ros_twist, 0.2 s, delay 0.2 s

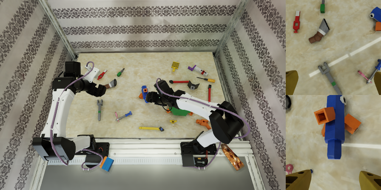R 272 -53 110, 40 44 -80, 1 -88 -48, 58. L 286 263 247, 49 -27 -83, -48 -88 0, 93. Camera -173 -11 966, 49 2 -87, 0 -100 -2

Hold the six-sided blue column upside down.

right_twist: {linear: {x: 0.027, y: 0.048, z: -0.076}, angular: {x: 0.00, y: 0.00, z: 0.00}}
right_gripper: {position: 0.057}
left_twist: {linear: {x: 0.000, y: 0.000, z: 0.000}, angular: {x: 0.00, y: 0.00, z: 0.00}}
left_gripper: {position: 0.093}
